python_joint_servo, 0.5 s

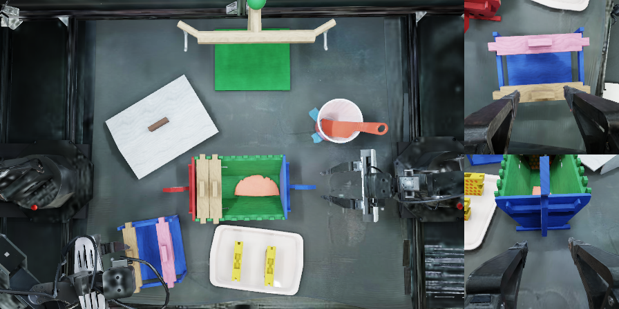R joints 8 -27 83 14 -32 -8, -12 -189 95, -1 90 -43, 100 1 0, 44. L joints -50 -22 38 24 60 -69, -166 236 155, 5 -42 -91, -99 -14 2, 49. Camera 5 0 900, 7 2 -100, -1 -100 -2
right.servo_j([0.144, -0.468, 1.440, 0.248, -0.553, -0.140])
right.gripper.move(0.044)
left.servo_j([-0.877, -0.382, 0.658, 0.419, 1.053, -1.203])
left.gripper.move(0.049)

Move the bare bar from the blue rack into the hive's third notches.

left.servo_j([-0.937, -0.376, 0.677, 0.439, 1.062, -1.273])
